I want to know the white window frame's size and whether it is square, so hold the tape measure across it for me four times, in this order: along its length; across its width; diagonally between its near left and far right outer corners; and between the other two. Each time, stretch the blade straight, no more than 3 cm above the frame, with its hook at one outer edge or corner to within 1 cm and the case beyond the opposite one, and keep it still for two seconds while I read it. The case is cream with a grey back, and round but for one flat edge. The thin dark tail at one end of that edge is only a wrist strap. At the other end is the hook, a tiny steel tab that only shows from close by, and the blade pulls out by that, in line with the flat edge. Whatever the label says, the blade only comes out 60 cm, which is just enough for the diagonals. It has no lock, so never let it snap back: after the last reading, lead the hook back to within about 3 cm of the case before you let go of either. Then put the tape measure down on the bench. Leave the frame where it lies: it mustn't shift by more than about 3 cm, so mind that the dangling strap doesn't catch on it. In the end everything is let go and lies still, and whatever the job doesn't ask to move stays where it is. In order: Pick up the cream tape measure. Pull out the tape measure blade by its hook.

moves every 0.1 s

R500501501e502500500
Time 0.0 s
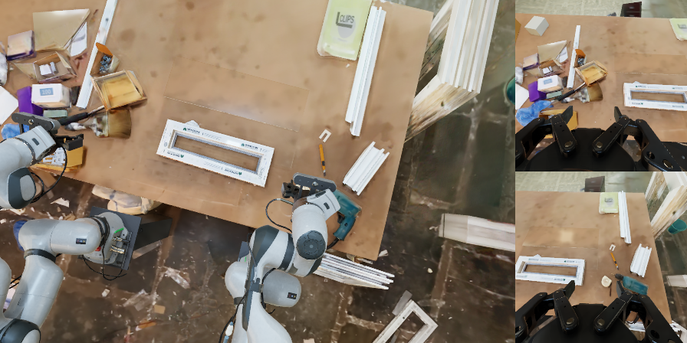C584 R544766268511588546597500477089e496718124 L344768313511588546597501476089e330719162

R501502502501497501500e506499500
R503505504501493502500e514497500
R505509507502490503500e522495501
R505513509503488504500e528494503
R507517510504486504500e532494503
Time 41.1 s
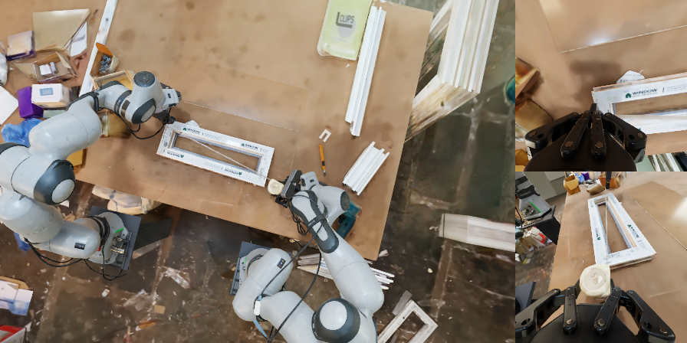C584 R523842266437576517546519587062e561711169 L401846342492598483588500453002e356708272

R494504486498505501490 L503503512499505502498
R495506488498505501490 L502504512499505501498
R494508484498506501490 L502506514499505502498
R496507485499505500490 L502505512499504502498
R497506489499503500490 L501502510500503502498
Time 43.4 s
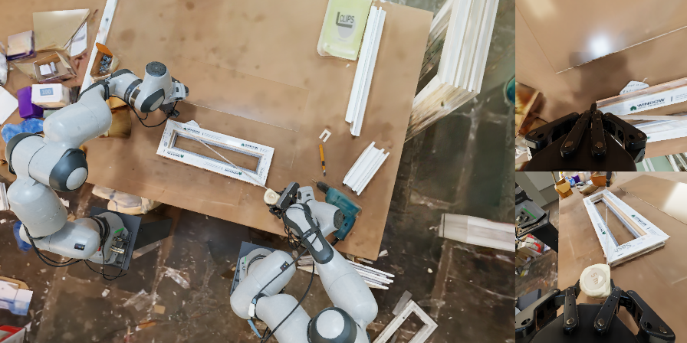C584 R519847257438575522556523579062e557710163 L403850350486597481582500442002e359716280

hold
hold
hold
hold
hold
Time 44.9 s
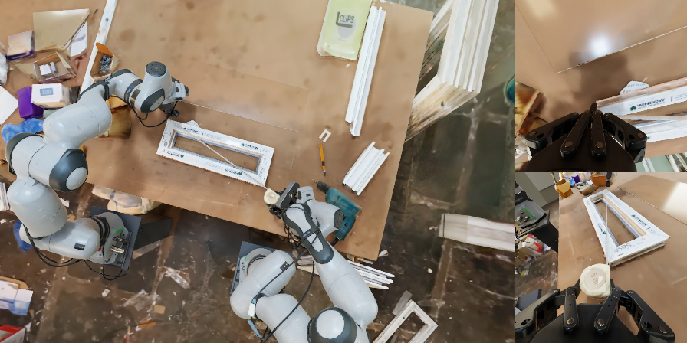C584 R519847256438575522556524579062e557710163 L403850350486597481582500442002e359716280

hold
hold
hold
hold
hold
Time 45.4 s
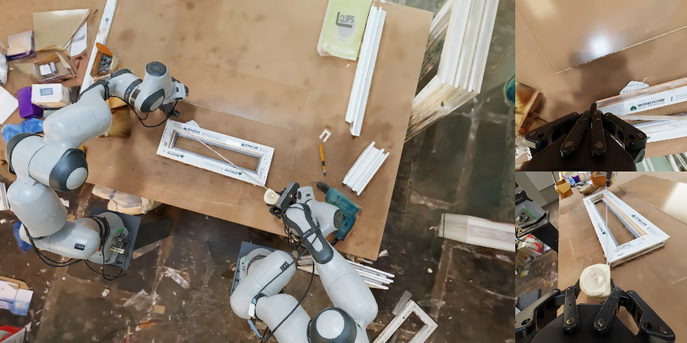C584 R519847256438575522556524579062e557710163 L403850350486597481582500442002e359716280

hold
hold
R493493508500498500490 L500492489501498499498
R486486516501496499490 L500485478502496499498
R478481521501494499490 L501479468502494498498
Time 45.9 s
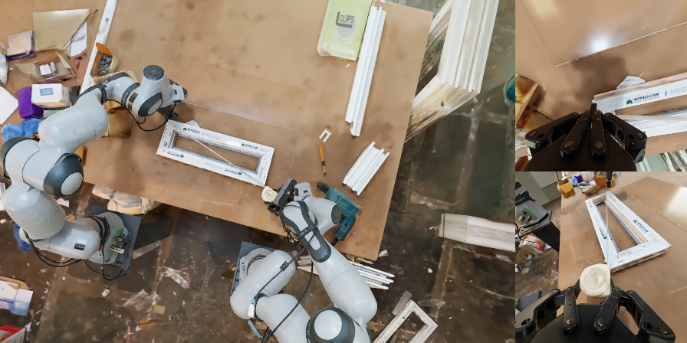C584 R515843260438576520553522582062e557709165 L403846345487598482584501446002e358711276

R476482520502494499490 L503480467502494498498
R475482518502495499490 L503483468502494498498
R483488513 L503489479501496499498
R480490511501497500490 L503491478501496499498
R474489511502495500490 L504491474501495498498
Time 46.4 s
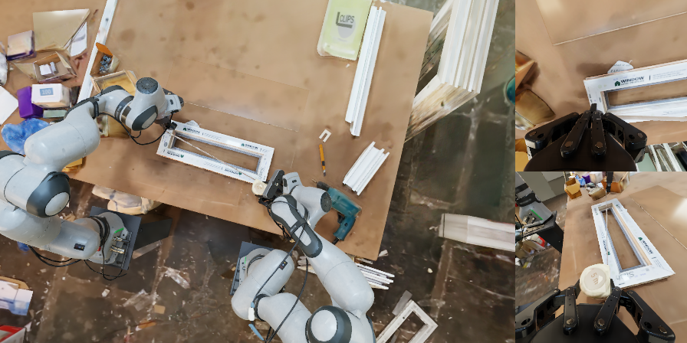C584 R504836267438576516546519587062e558708169 L404839332491598484589501454002e356702263

R466485514503494499490 L505487464502494498498
R478490511502497499490 L503488475502496499498
R478494506501497500490 L505494477502496499498
R473495506502495500490 L507498473502494498498
R462493508503493500490 L508494462502493498498
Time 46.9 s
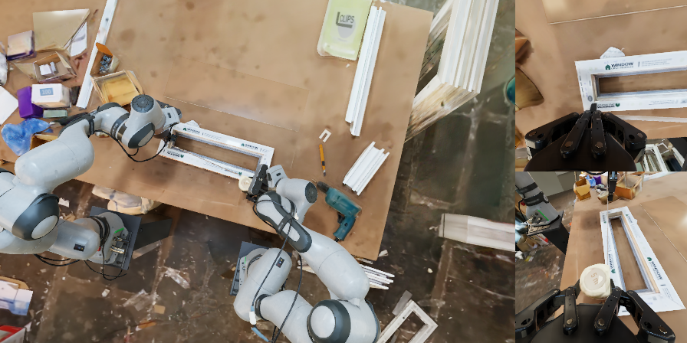C584 R490832271437577512537515592062e559708176 L406835317494599487593500463002e353696251

R474495507502497500490 L505493474502496499498
R477500503502497500490 L508499478502496499498
R473503502502495499490 L512504474502494499498
R460504501503494499490 L515504462502494499498
R474502504502497499490 L509500475502496499498
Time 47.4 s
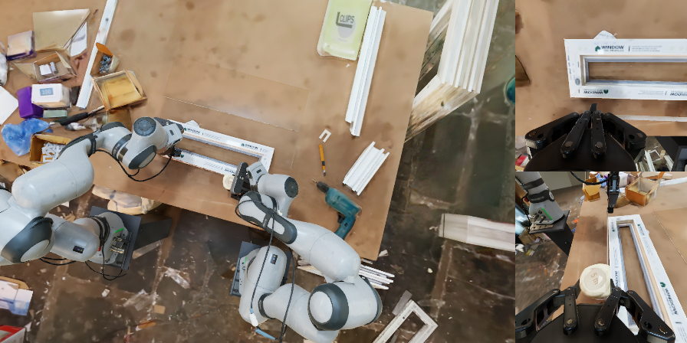C584 R475832273438578510529511595062e559708188 L411834302496600491596501471002e352693240

R479506501502497500490 L510505481502496499498
R476511498502495501490 L515511478502495499498
R464514496503494500490 L522514468502494499498
R474509499502497500490 L514508479501496499498
R481511499502498500490 L513510486502497499498
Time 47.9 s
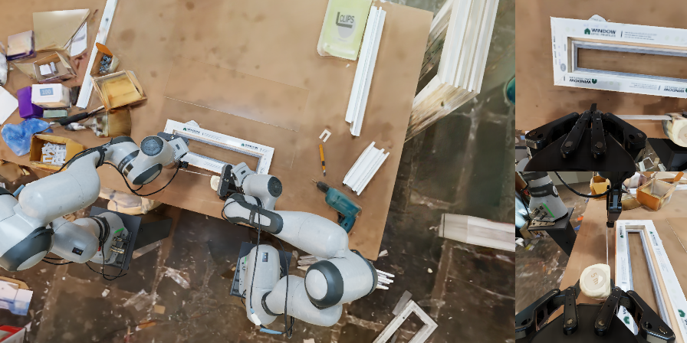C584 R463837272438578508521507598062e557709204 L418838292498600494598500478002e354693238

R479516497502497500490 L518515485502496499498
R470521494502496500490 L526520478503496499498
R477515497 L518514485502497500498
R485512500502499500490 L512510493
R488511499 L512509495501499500498
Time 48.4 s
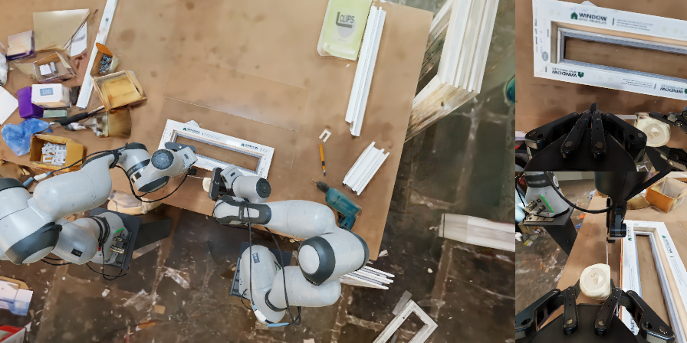C584 R453844270438578508516503599062e554713218 L426845285499600498599501483002e358695242

R485512497 L515511492
R487511498501500500490 L513510494501499499498
R491508500 L509507497
R492507499 L507505497
R493506498 L507504496501500500498
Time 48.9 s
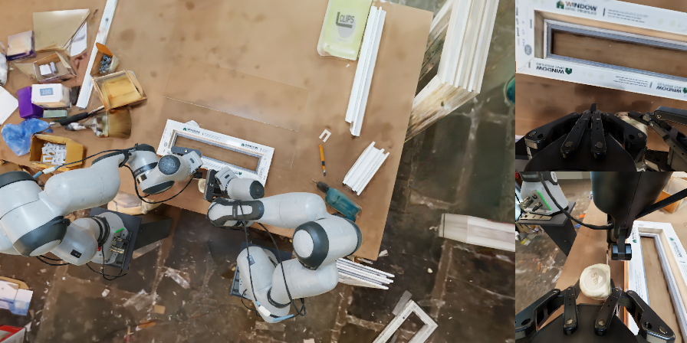C584 R448848270438578509516501599062e551716227 L431849283500600500599500484002e362697246

R494506499501500501490 L507504497
R494507498 L507505496
R494507499 L506505496500499500498
R495505499 L505503498
R498502500 L503501499
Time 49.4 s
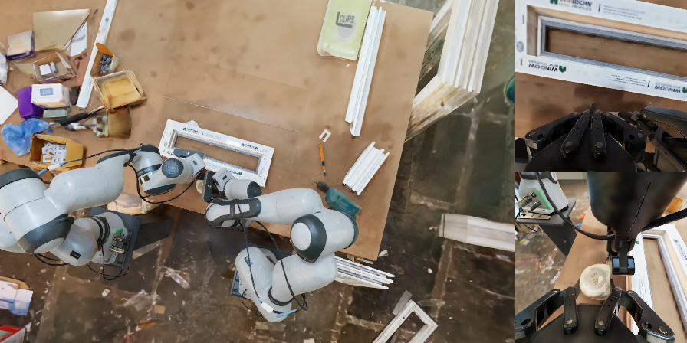C584 R445850270438578509515500599062e550719231 L433851281500600501599500485002e363698248

hold
hold
R499501498
R499501499
R499501499
hold
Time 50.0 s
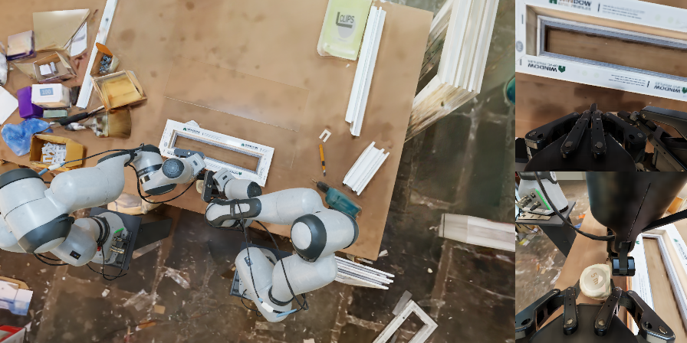C584 R445850269438578509516501599062e550719231 L433851281500600501599500485002e364698248

hold
hold
hold
hold
L500500500500500500540
L500500500500500500540
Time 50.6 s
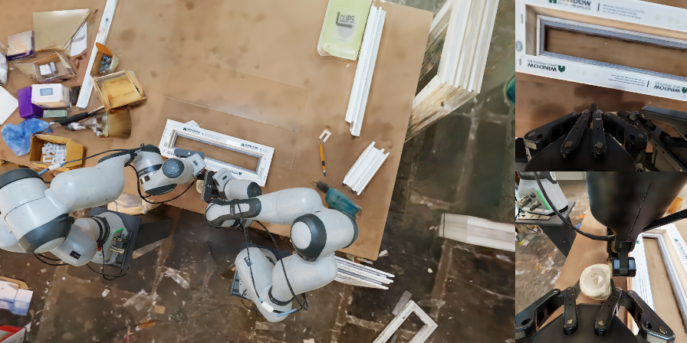C584 R445850269438578509516501599062e550719231 L433851281500600501599500485009e364698248

L500500500500500500540
L499500500500500500538
L499500500500500500529
L500500500500500500520
L502500499500500500510
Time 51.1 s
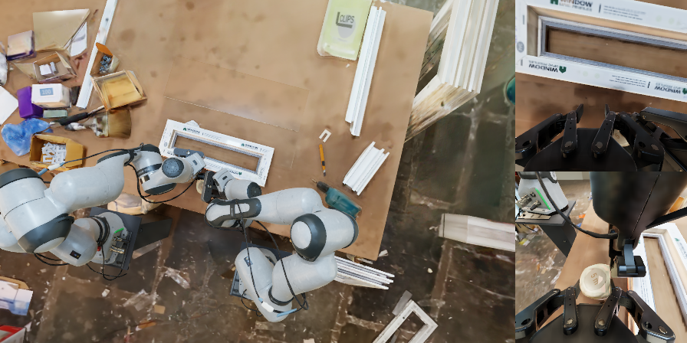C584 R445850269438578509516501599062e550719231 L433851282500600501599500485052e364698248

L501500498
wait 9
L500501501
L500501503
L496496506
L491491509
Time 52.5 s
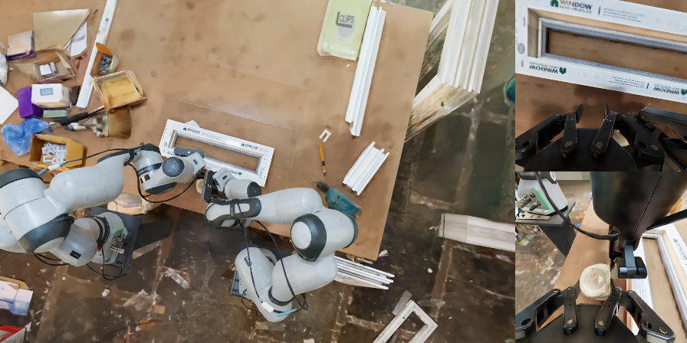C584 R445850270438577510516500599062e550720232 L433850283500600501599500485052e363697247

R500506499 L483480511
R501512497 L478472511
R501511497 L483479507
R499510499 L487481509
R500511499 L490482513
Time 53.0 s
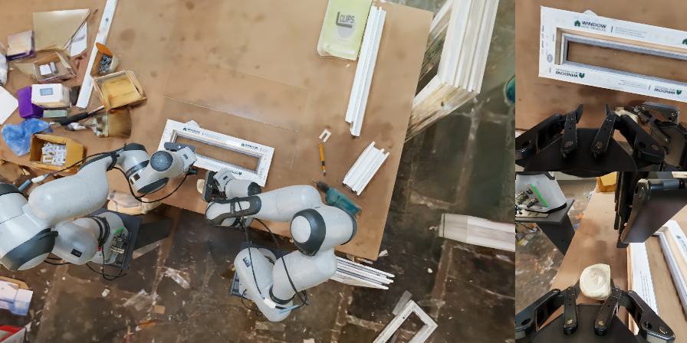C584 R446854270438578510516501599062e550722234 L425840287500600501599500485052e356693238

R499513499 L486476517
R498508499 L491484510
R500506498 L494491508
R501505498 L494493510
R500506498 L493490512
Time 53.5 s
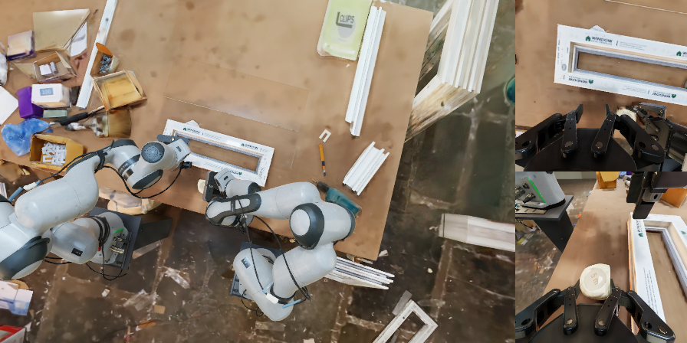C584 R446857270438578510516501599062e550726237 L421833292500600501599500485052e352692233

R499505499 L494491509
R499504499 L495494507
R500504498 L495495508
R499503498 L496494508
R499504498 L496493507
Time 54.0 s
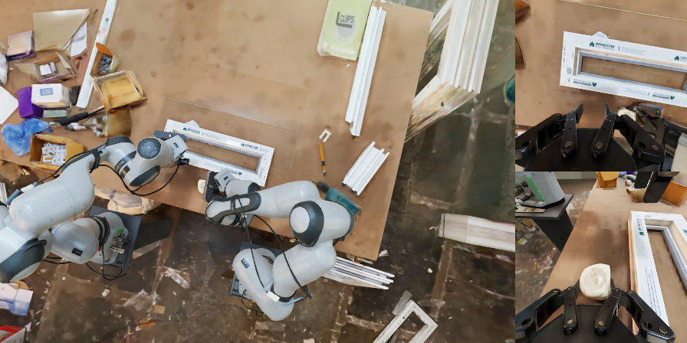C584 R445858270438577510516501599062e550727239 L420830295500600501599500485052e350691231

R499504498 L496493507
R500503498 L496496506
R500502498 L498498504
L499500502
L499500502
L499500502
L499500502
L499500502
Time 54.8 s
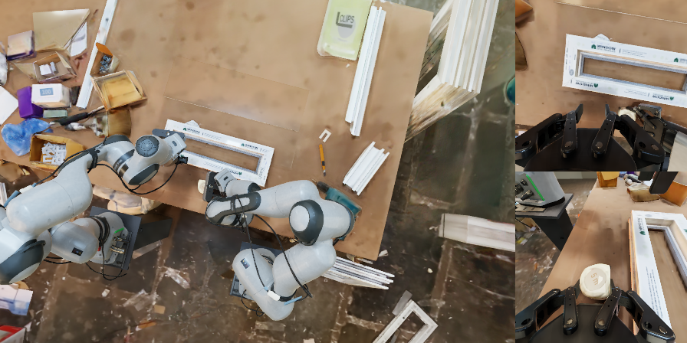C584 R445859270438577510516501599062e550728239 L419828296500600501599500485052e350691230

hold
hold
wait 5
R500500499500499499527
R500500499500499499527
R500500500500500500527
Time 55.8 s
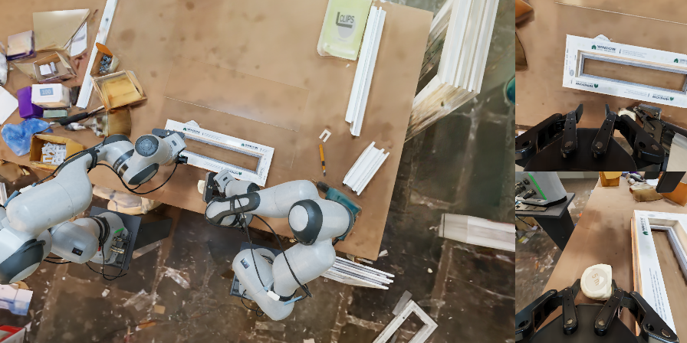C584 R445859269438578509515501599074e549728239 L418828296500600501599500485052e350691230

R501499503500501500519
R501499502500500500510
hold
hold
hold
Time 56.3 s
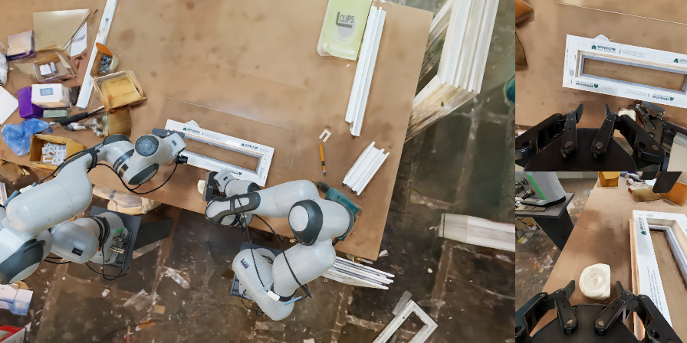C584 R445859269438578509515501599088e550727238 L419828296500600501599500485052e350691230

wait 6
R501493500
R503485500
R507473500
R510466499
R513459504
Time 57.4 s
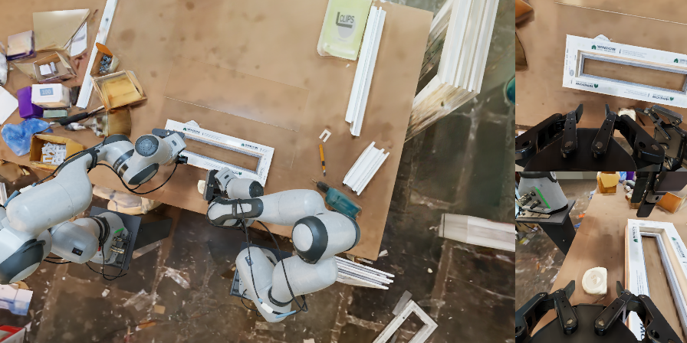C584 R448848270438578509515500599088e551717227 L419828296500600501599500485052e350691230

R515457508
R516459513
R516462514
R509478509
R502492503
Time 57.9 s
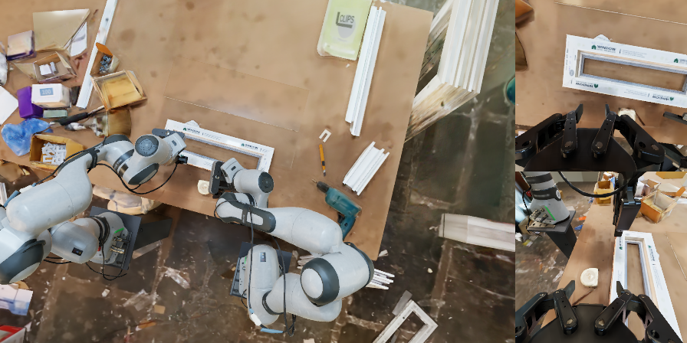C584 R455831276438578509515501599088e555708206 L419828296500600501599500485052e350691230

R497502498
R498501500
hold
hold
hold
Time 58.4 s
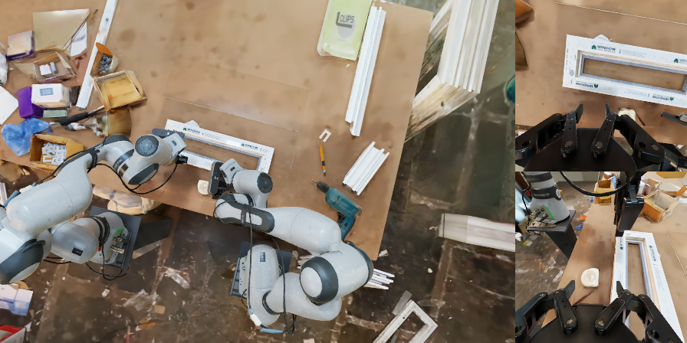C584 R454832275438578509515501599088e554708206 L419828296500600501599500485052e350691230

hold
hold
hold
hold
hold
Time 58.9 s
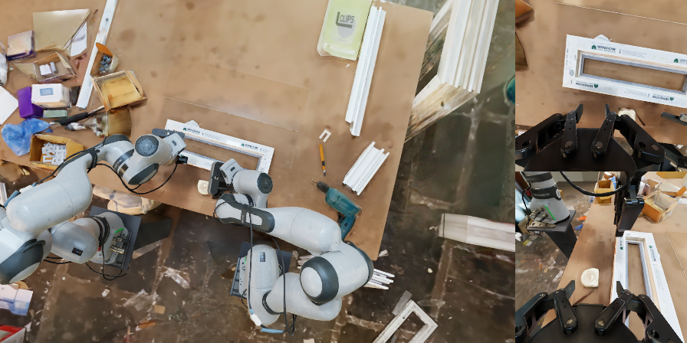C584 R454832275438578509515501599088e555708206 L419828296500600501599500485052e350691230

hold
hold
hold
hold
hold
